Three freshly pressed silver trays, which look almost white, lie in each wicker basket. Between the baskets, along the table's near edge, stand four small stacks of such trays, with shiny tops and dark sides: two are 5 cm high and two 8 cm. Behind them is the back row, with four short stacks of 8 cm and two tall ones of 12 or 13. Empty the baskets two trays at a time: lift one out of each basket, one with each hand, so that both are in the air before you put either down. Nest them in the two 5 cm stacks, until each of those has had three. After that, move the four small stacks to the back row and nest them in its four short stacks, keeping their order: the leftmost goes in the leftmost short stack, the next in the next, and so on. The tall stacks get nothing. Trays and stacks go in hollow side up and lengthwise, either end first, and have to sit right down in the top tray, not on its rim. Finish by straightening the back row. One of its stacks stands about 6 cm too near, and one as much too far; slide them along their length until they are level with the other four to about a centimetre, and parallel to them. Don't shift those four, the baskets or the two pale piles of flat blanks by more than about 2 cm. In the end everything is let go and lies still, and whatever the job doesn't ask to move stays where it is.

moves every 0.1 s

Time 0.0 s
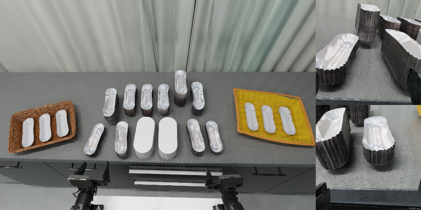C556 R566736322492534594600502508098 L428729324508514599600495493098

R499480505496500500500 L502482505495501500500
R497460509492499499500 L504465510490501501500
R496443519491499499494 L505448518488502501494
R496433527493499499494 L506439524490502501494
R497438536493499498494 L505445532490501501494
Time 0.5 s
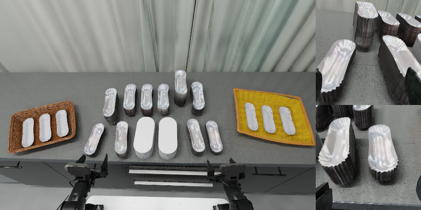C556 R564722326490546588599504509092 L429717329509529595600495492092

R497443541493499498500 L503450537489500501500
R502453543493501498495 L496459538490498501495
R507461543495502497500 L490466536492496501500
R510468539496503497500 L488473531494496502500
R515472539497503496500 L485477529495495501500
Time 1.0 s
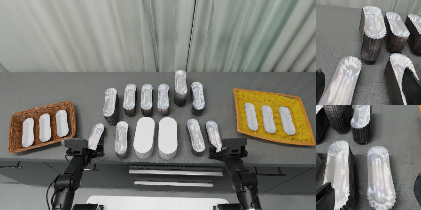C556 R565708341492557582600502508088 L426705343504544590600497497087

R519475539497504496500 L481479529495494501500
R520477538497504496500 L478481528496493502500
R524480537498504496494 L475483526496493502494
R528482537498505496494 L472485525495492502494
R529484534499504496500 L472485522496493502500
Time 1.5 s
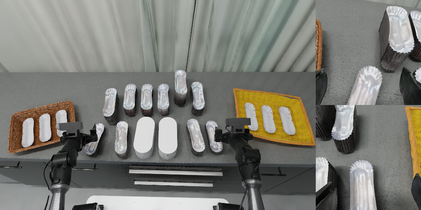C556 R574705355500565576600499502082 L416704355493555583600499508082

R531486533498504497500 L471487521496493502500
R533487531499504497500 L468489519496493502500
R533488529499504498500 L470490517497493502500
R534490527499504498494 L469491515497493502494
R536492526499503498494 L467492515496493501494
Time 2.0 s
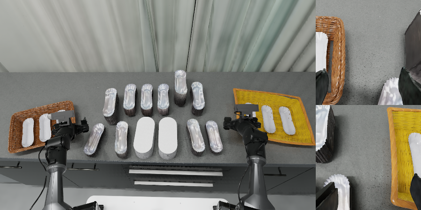C556 R587706367505571570600497496078 L402706364484563576598502519078

R535492524499503498500 L468492513496494501500
R536494522500502498500 L468494512496494501500
R536495521500503499500 L468495510496495501500
R535495519500502499500 L470495509497495501500
R534497518499502499500 L470496508497495500500
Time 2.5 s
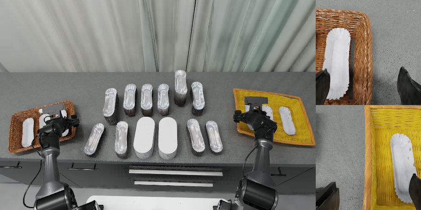C556 R601712376508576564600496493077 L388712370478571567596504528076

R535498517499501499500 L470497508496495500500
R533498515500501500500 L472497507496496500500
R531500515500501501500 L474499507496496500500
R528501515500501501500 L476501506496497500500
R525500514500500501500 L478499505496497499500
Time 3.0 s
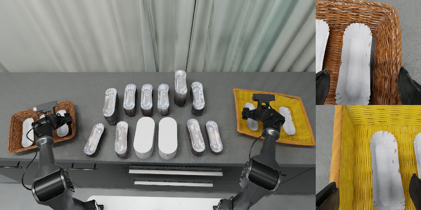C556 R614723383507582557600498491077 L376722375476579556594504534076

R517493509 L486492502
R512490507502499500500 L491489502499500500500
R509487507503499500500 L495487502500500501500
R508487507503499500500 L496487502500501500500
R506485506503499500500 L497485501500500500500
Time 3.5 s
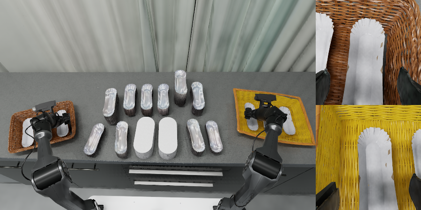C556 R619730387504585553600501491077 L371729377477583550593504535076

R505483504503499500500 L498483500
R504480503504499499500 L500481500
R504479503504500499500 L500479499502500501500
R504478503504500499500 L499478500
R504478503504500499500 L499477500502500501500
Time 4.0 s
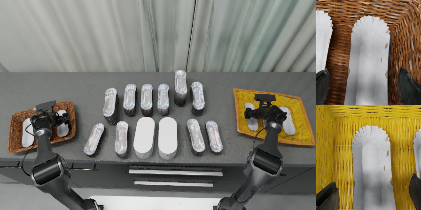C556 R621734388503586551600502491077 L369732379478585548593504535076

R503477502504500499500 L500477499
R502474500505500499500 L501475497
R502472499505500499500 L503472496503501501500
R502470499505500499500 L503471496504501502500
R501470499505500499500 L504470496504500502500
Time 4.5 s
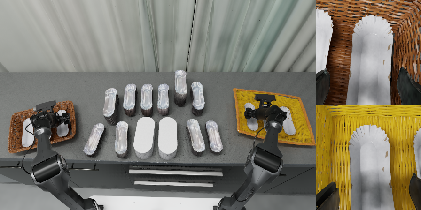C556 R622735389502587550600502491077 L368733379479586546593504536076

R500470499506500499500 L504471496504500501500
R500474499505500498500 L504473496504500501500
R499479500504500498500 L503479498503501501500
R499488500 L502489499
R499496500 L501497500
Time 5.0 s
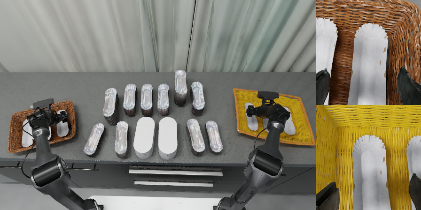C556 R622728389504584554600501491077 L369726378478584549594504535076

hold
hold
hold
hold
R499509502501500501500 L500508506501500500500
R497517503 L501516511502501500500
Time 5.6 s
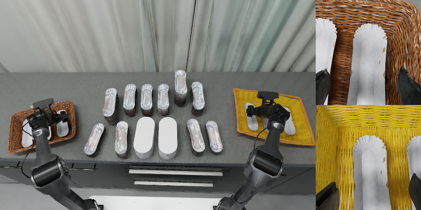C556 R622729389503584554600502491077 L369726379478584550594504535076

R497528504 L501525511
R498535504501501500500 L501534508
R499535504 L502537505
R499532503 L502535504
R499525503 L502529504
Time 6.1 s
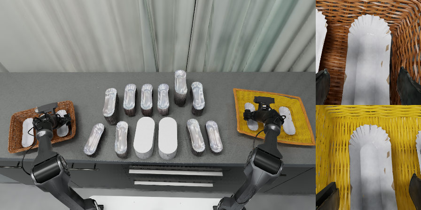C556 R621739389504583555599502490077 L369738380479583551594503535076

R499520502 L501524504
R499515502 L502516504
R499511501 L502510503
R498509501 L502506502
R498509500 L502505502
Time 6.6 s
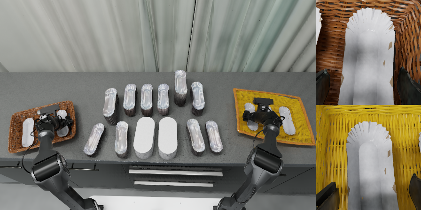C556 R621741390504583556599502490077 L369741381478583551594503535076

R498509500 L503505502
R498509500 L502505502
R499507500499499500495 L502505501500500500495
R499504500500500500495 L501503501500500500495
R499502500500500500490 L501502500500500500490
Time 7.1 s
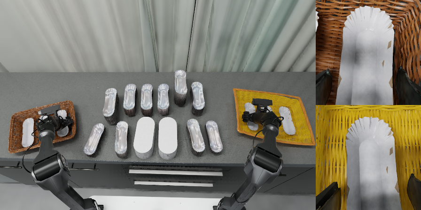C556 R621743390504583555600502490071 L369742381478583551594503534070

R500501500500500500490 L501501500500500500490
R500499500500500500490 L500500500500500500490
R500499500500500500490 L500500500500500500490
R500499500500500500490 L500499500500500500490
R500500500500500500490 L500500500500500500495
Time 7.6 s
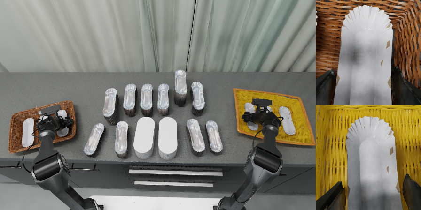C556 R621743390504583555600502490063 L369743381479583551594503534063

R500499500500500500495 L500500500500500500495
R500500500500500500495 L500499500500500500495
R496485498501499500495 L502484500501502501505
R491470495501499499505 L503468501502505501500
R484456489500498499500 L509457495502508500500
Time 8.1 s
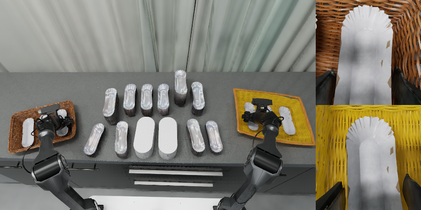C556 R620740389503583555600502491063 L370739381480583552595503532063

R479446484500497499500 L514450490501510500500
R474444480500497498500 L520452483500511499500
R471447477500497498500 L524456479499512498500
R468461475499497498500 L528468477500512498500
R467475474499496498500 L531478477500511498500
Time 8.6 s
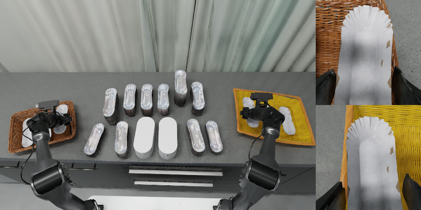C556 R608719381503582557600499496063 L378722375489582555599503516063

R470488476498497499500 L529488479500509498500
R469499476498497499500 L532499479499509497500
R468506475498497499500 L534504478499510497500
R471509477499498499500 L533506480499510497500
R472511479500498498500 L533508480499511497500
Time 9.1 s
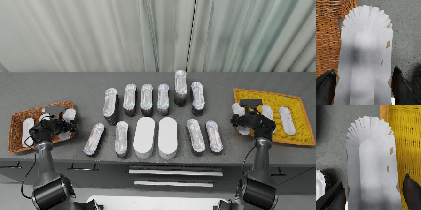C556 R594717371500583556600499502063 L390720367496582557600502504063

R473512481500498497500 L533509481500512497500
R475513482500497497500 L532510482500512497500
R485510489 L523508489499509497500
R489511492 L519508491499507497500
R491512494 L518508492499506496500
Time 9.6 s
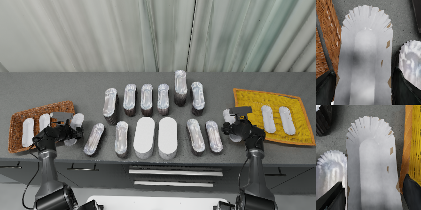C556 R584719364499583556600497506063 L399722361503582558600502491063

R491514494499500499500 L519509491499506496500
R493513495 L517508493499506496500
R495511497 L515508494498505496500
R497510498 L513508496498504496500
R497510499 L513508496498504496500
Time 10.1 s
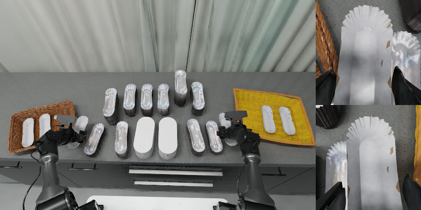C556 R579722360498583556600497507063 L403723358507581558599502485063

R498510499499500498500 L513508495498504496500
R498510499 L512507495498504496500
R499509500 L511507496498503495500
R501508502 L509507498498502495500
R503508503 L508507498497501495500
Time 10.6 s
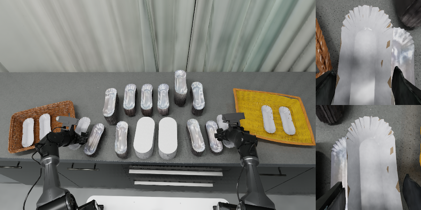C556 R577723359498583556600497508063 L405723357509581558598502482063

R504507504 L507506499497501496500
R505507504 L507506499497501496500
R505506504 L506506499497501496500
R505506504 L505506499497501496500
R504506503 L505506499498500496500
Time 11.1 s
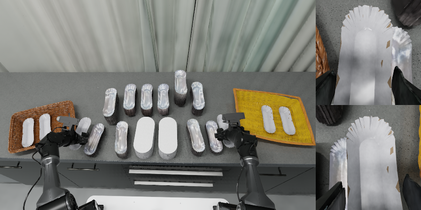C556 R577723359499582557600496508063 L406724357510581558598501481063

R503507502 L504505500498500497500
R502505501 L502504500
R501503500 L501503500
hold
hold
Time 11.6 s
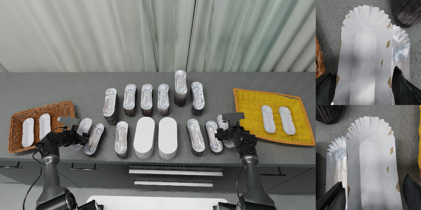C556 R578724360499583556600496508063 L406725357512582556598499481063

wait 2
R489503500 L511502500
R478506500 L522505500501499499500
R471513500500501500500 L529511500
R469517500 L528514500502498501500
R479520501 L518517501503499502500
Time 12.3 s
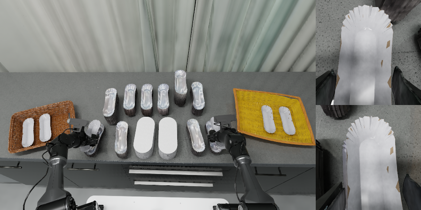C556 R569729359500584555600496507063 L417730356515582555598495481063

R487522502 L508519502503499502500
R495518502 L500515502503499503500
R498514502 L498511503503500503500
R499506502 L497506503502500503500
R499502501 L497503503502500503500
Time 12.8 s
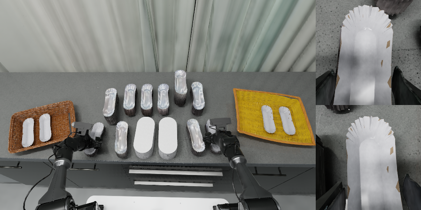C556 R567735360500583556600496505063 L419735356514581556598496482063

R500502500 L497501503
R500502499 L497500502
R500502499500499498514 L497500502501501502514
R500502499500499498512 L496500502501501502511
R500502500500499499507 L497501502501500502506
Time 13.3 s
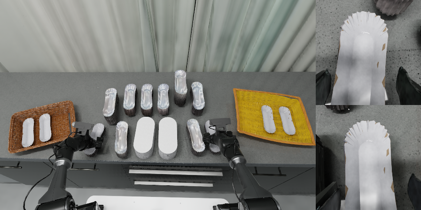C556 R567735360501583556600495506074 L419735356513581557598497482074

L497500501
L498500500
hold
R505483504501501500500 L491482507502498501500
R510466508502502500500 L482465514505496502500
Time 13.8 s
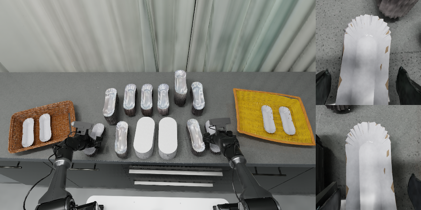C556 R567734360501583556600494506074 L417733358512580559599498483074

R519452509502502500500 L474455514504493502500
R526444509502503500500 L470456510502492501500
R531450508502503500500 L469466505499491500500
R533458508502503501500 L470474503498492500500
R531467507 L473480502498493500500
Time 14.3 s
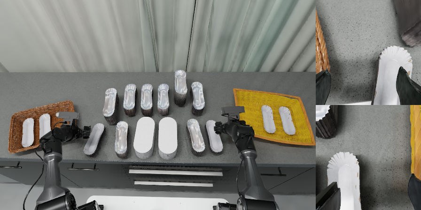C556 R579718365505582557600493502074 L405719362504579561600500493074

R533476510501502501500 L472484503499493500500
R535481512502503501500 L470486504499493500500
R535483514502503501500 L470488505499492500500
R536485514503503501500 L468490506499493501500
R537485514503502501500 L466491506500493501500
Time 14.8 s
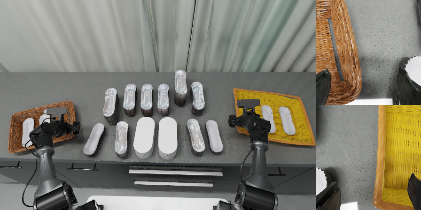C556 R595714370507582557600492498074 L393716364498581559600500503074

R535486513503502501500 L467491506501493501500
R535487512503502502500 L466492506501493501500
R536488512503502502500 L465493506500493501500
R533488510503502502500 L467494506500494501500
R533491510502503502500 L467496505500494501500
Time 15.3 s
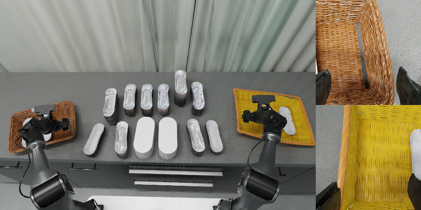C556 R612715376509582556600493494074 L379717367493582557599500513074

R533493511502503502500 L467497506501493501500
R530494510503503502500 L469497505501494502500
R529497510503502502500 L469498505501494502500
R529499510503502502500 L467499506501493502500
R527497510504501502500 L468498506502493502500
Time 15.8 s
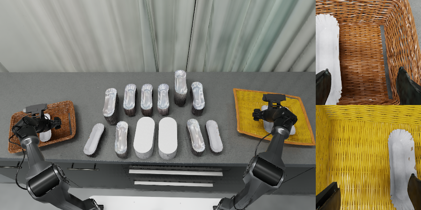C556 R627722380510584553599494491074 L367722370489583554598500520074

R527499510504502502500 L467499507503493503500
R526499510505502502500 L467498507503493503500
R525498510505502501500 L469497507503493504500
R515489508506501501500 L479492504503495504500
R511486507506501500500 L483491503503496503500
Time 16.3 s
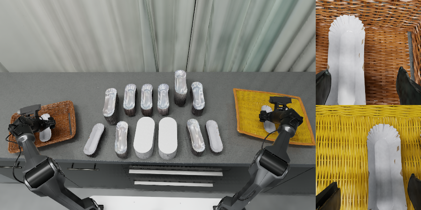C556 R638732383509586551599496489074 L357728372485584552596500528074

R509485506506501500500 L485491502503496503500
R509485505506502500500 L485492501503496503500
R508484505506502501500 L487491501503496503500
R506482505506501501500 L488489501503497503500
R504479505506501500500 L490486501503497503500
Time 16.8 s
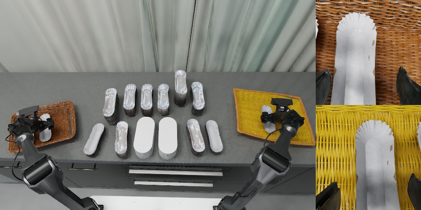C556 R642737384509586550599497487074 L353732373484585550595499531074

R503477504506501500500 L490485500503497504500
R503477504506501500500 L491485500503497504500
R503476504506501500500 L491485500504497504500
R503476504506501500500 L491485501504498503500
R500473503507501500500 L493483500504498503500
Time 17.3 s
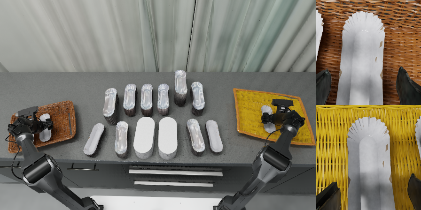C556 R644740384509587549599498487074 L350735373483585549594500533074

R499471503507501500500 L495481500503499503500
R498470503507501500500 L497479501504499504500
R497470503506500500500 L497479501504499504500
R497470503506500499500 L498480500504499503500
R496470502506500500500 L498480500504499503500
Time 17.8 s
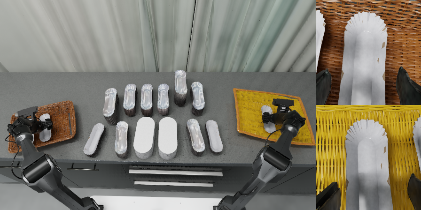C556 R644739385509586550599498486074 L350734373483585549594500533074

R496473501505500500500 L498481500503499503500
R497479500504500500500 L498484500503499503500
R498488500 L499490500
R498496500 L499497499
L499500500
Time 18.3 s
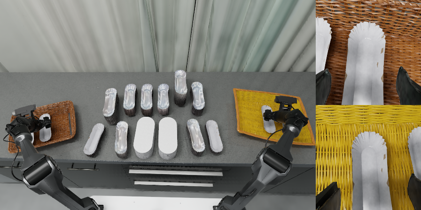C556 R644733385509584554599498486074 L349730373480583552594501534074

hold
hold
R500511503 L499512502
R499521506501500500500 L499523505
R500530506 L500532505
R500537506 L501537504
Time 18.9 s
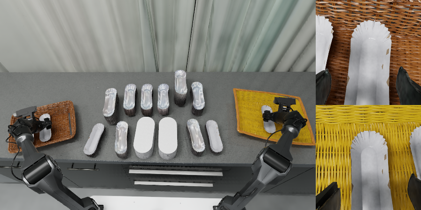C556 R644737386509583555599498486074 L348735374478583552593503535074

R499534504 L503532504
R498528503 L504525503
R498518503 L504515502
R498512503 L504510502
R498510502 L505507502
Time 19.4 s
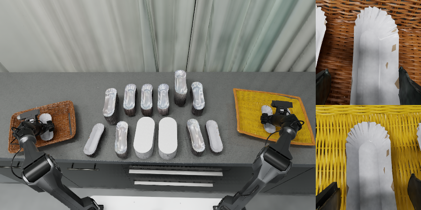C556 R644742386509583555599498486074 L348740374478582552594503535074

R497510502 L505507502
R497510502 L505507501
R498508501 L505507501
R499505500499500500495 L504506501499501498495
R499502500500500500495 L503504501500501499495
